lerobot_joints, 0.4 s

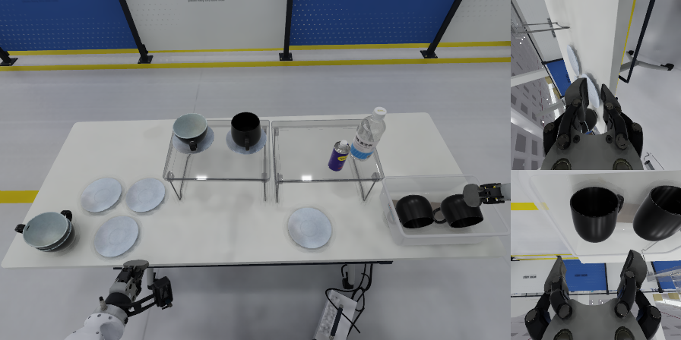R joints 18 -22 -40 -61 -165 11 -42, 496 -577 144, 38 0 -92, 0 100 0, 98. L joints 109 -23 -60 -110 121 12 -29, 356 359 45, 85 -4 -52, -52 2 -85, 21. Camera 157 31 780, 57 1 -82, -1 -100 -2
{"right_j1.pos": 18.1, "right_j2.pos": -22.2, "right_j3.pos": -40.2, "right_j4.pos": -60.8, "right_j5.pos": -165.4, "right_j6.pos": 10.7, "right_j7.pos": -42.4, "right_grip.pos": 82, "left_j1.pos": 108.8, "left_j2.pos": -23.0, "left_j3.pos": -60.0, "left_j4.pos": -110.4, "left_j5.pos": 121.1, "left_j6.pos": 11.9, "left_j7.pos": -29.4, "left_grip.pos": 18}

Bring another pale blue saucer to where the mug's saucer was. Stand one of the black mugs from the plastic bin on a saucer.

{"right_j1.pos": 18.1, "right_j2.pos": -22.2, "right_j3.pos": -40.2, "right_j4.pos": -60.8, "right_j5.pos": -165.4, "right_j6.pos": 10.7, "right_j7.pos": -42.4, "right_grip.pos": 82, "left_j1.pos": 112.4, "left_j2.pos": -18.4, "left_j3.pos": -63.2, "left_j4.pos": -106.7, "left_j5.pos": 114.8, "left_j6.pos": 16.8, "left_j7.pos": -25.8, "left_grip.pos": 18}
